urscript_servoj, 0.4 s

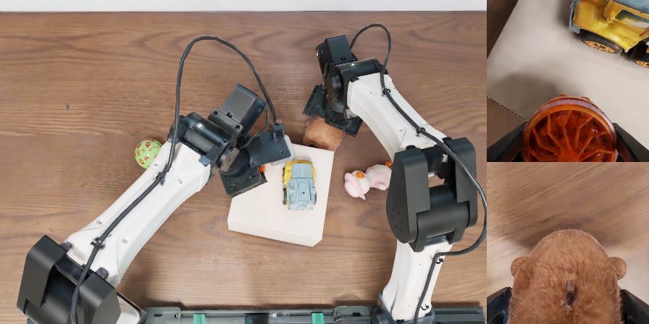R joints 13 120 91 -52 6 39, 426 -169 54, 18 -7 -98, -45 -89 -2, 70. L joints -36 94 77 -56 12 34, 274 14 149, 11 -33 -94, -95 -33 0, 51. Camera 34 34 879, 33 -1 -94, -1 -100 1
servoj([0.2270, 2.0994, 1.5888, -0.9023, 0.1063, 0.6825]) # right
rq_move(58) # right
servoj([-0.6358, 1.6459, 1.3478, -0.9834, 0.2155, 0.5995]) # left
rq_move(113) # left

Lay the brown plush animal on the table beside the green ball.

servoj([0.2263, 2.1055, 1.5509, -0.8934, 0.1018, 0.6649]) # right
rq_move(200) # right
servoj([-0.6599, 1.7031, 1.3110, -0.9142, 0.2156, 0.6112]) # left
rq_move(231) # left
